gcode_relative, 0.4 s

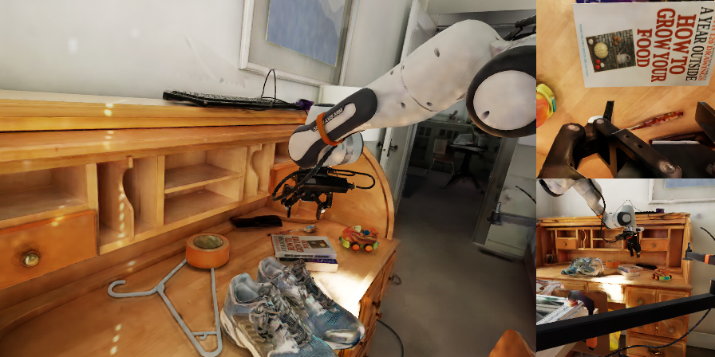R 713 -342 115, 12 -15 -98, 79 61 0, 83. Camera 362 466 456, 50 -83 -26, -84 -54 10

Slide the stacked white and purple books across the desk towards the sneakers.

G91 G1 X13.5 Y-13.3 Z-17.4 A-7.0 B-5.4 C1.3 S82.9
